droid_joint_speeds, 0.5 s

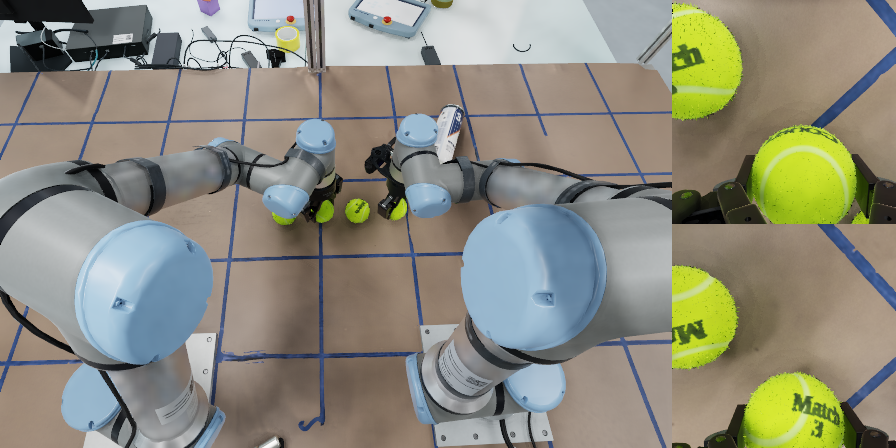R joints 94 -81 126 -137 -90 -41, 432 -205 44, 0 0 -100, 72 -70 0, 63. L joints -118 -113 -110 -47 90 -74, 431 -8 38, 1 0 -100, 71 -70 1, 64. Camera -27 -24 888, 44 -2 -90, -4 -100 1

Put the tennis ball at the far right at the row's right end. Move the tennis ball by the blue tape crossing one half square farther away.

[0.01, 0.02, 0.01, -0.03, 0.00, 0.02, 0.00, 0.00, -0.01, -0.01, 0.02, 0.00, 0.00, 0.00]
